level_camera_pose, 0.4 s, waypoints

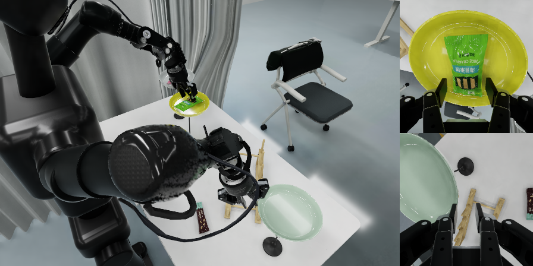R 141 615 369, 38 92 7, -93 38 0, 28. L -50 625 893, 27 95 12, -71 12 70, 61. Camera 901, 0 68 73, 100 0 0
R535654342538592507407538500028 L487656473527595512429512570061

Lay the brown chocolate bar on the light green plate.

R526661348530594517405531499042 L485650472528595513429512570079
